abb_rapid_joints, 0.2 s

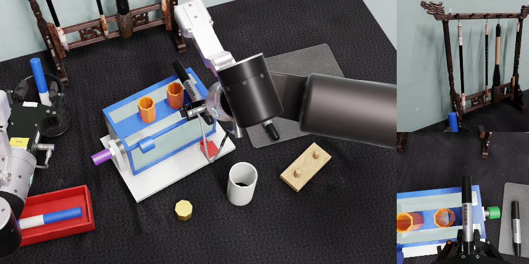R joints 71 31 -81 -93 125 31 -67, 535 -74 132, 53 8 -85, 15 -99 0, 17. L joints -32 45 53 -85 -52 -2 14, 628 181 154, 93 -31 -17, -33 -94 -7, 42. Camera 119 59 840, 46 -14 -88, -29 -96 0
T_ROB_R: MoveAbsJ [71.0,30.6,-80.6,-93.2,125.1,31.0,-67.3], vmax, fine, tool0;
T_ROB_R: g_MoveTo 16.5;
T_ROB_L: MoveAbsJ [-32.0,45.2,52.7,-85.2,-52.3,-2.4,14.2], vmax, fine, tool0;
T_ROB_L: g_MoveTo 41.8;

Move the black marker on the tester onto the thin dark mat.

T_ROB_R: MoveAbsJ [73.4,30.7,-83.4,-93.2,126.4,29.6,-66.2], vmax, fine, tool0;
T_ROB_R: g_MoveTo 0.0;
T_ROB_L: MoveAbsJ [-28.9,50.4,55.8,-84.7,-45.0,-14.2,3.6], vmax, fine, tool0;
